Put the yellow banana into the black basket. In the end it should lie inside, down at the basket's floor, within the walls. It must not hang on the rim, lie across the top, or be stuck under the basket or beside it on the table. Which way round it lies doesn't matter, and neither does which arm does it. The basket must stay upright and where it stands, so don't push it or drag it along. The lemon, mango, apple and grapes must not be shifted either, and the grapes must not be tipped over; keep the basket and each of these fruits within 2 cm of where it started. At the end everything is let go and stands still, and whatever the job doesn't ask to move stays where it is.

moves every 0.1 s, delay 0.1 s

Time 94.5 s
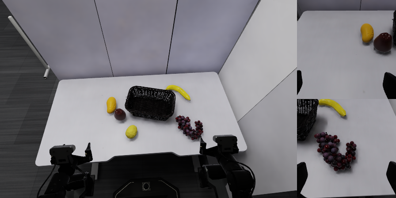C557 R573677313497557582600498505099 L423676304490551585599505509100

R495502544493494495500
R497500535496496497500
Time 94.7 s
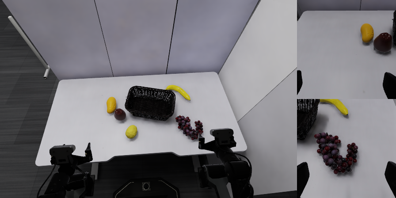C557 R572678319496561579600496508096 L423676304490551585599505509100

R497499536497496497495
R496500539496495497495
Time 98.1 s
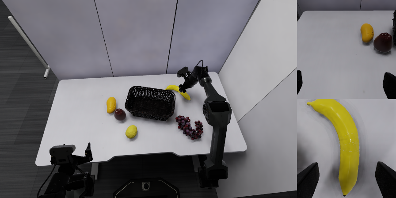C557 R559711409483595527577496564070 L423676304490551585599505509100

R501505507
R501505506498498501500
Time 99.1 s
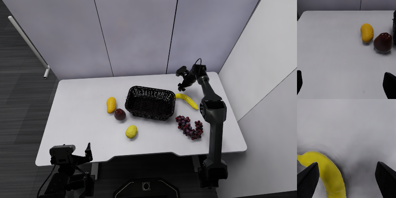C557 R558715413482595523575498566070 L423676304490551585599505509100

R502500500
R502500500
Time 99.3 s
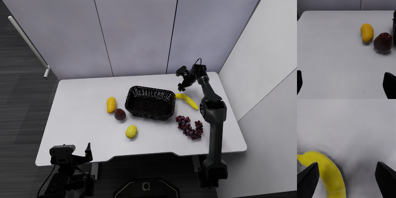C557 R558715413482596523575498567070 L423676304490551585599505509100

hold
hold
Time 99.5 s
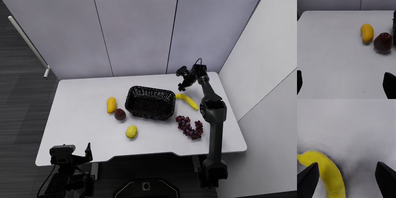C557 R559715413482596523575498566070 L423676304490551585599505509100

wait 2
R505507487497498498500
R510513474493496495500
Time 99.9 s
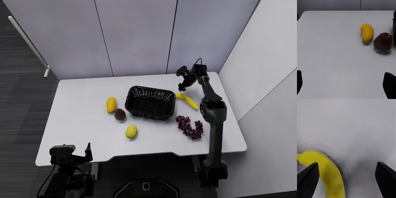C557 R559715413482596522575499567070 L423676304490551585599505509100

R510511477494497495500
R511512479495496493500
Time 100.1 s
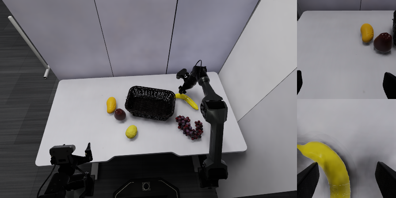C557 R560718408483597516573502568070 L423676304490551585599505509100

R511512480495495493500
R511514480494494492500
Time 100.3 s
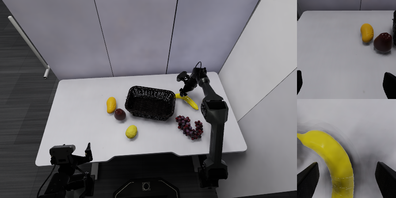C557 R561721404485598512572502569070 L423676304490551585599505509100

R508509487496496494500
R505509491496496495500
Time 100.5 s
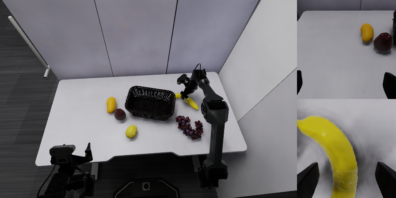C557 R563723401489599508570502571070 L423676304490551585599505509100

R503510492496496495500
R502512492495496495500
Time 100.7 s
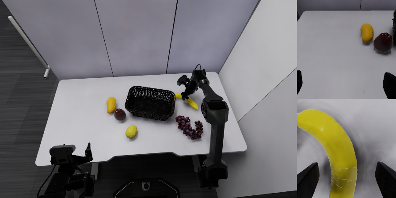C557 R564724401490599508569501572070 L423676304490551585599505509100

R501514492495496496500
R500510494496497497500
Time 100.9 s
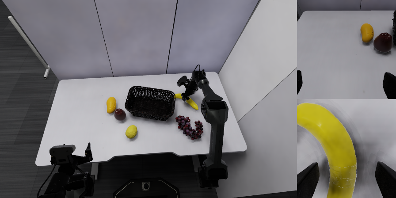C557 R565726400492600505568501573070 L423676304490551585599505509100

R499508497498498498500
R499507498
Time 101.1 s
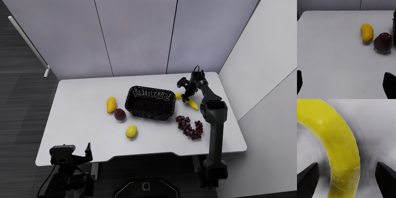C557 R565727399493600503567502574070 L423676304490551585599505509100

R499508498
R499510498
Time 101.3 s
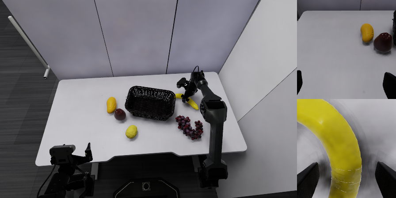C557 R565728399493600503567503574070 L423676304490551585599505509100

R499511498
R499508499
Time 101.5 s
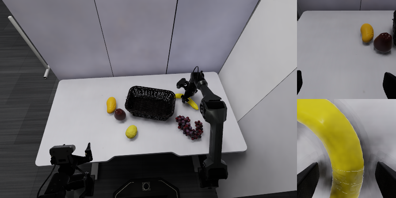C557 R565729398493600502567503574070 L423676304490551585599505509100

R499506499
R499504499
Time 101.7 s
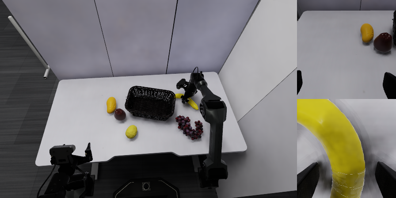C557 R565730398493600502567503574070 L423676304490551585599505509100

R499503500
R499502500
